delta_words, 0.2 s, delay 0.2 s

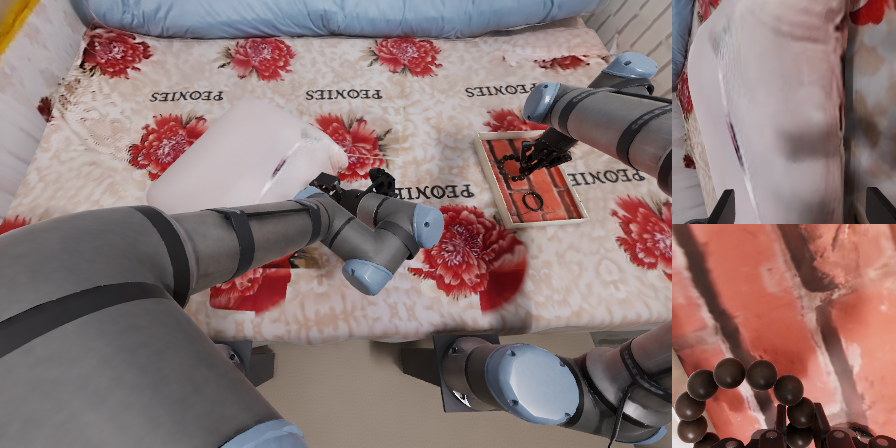R 580 670 479, -6 99 -9, 96 3 -27, 20. L -28 615 352, -65 56 52, 44 83 -35, 88. Camera 739, 2 91 41, 100 -2 0

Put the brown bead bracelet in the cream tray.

R right 8 down 32 near 1 tipaway 0 open 22 L left 5 down 54 away 4 tipaway 2 tipleft 3
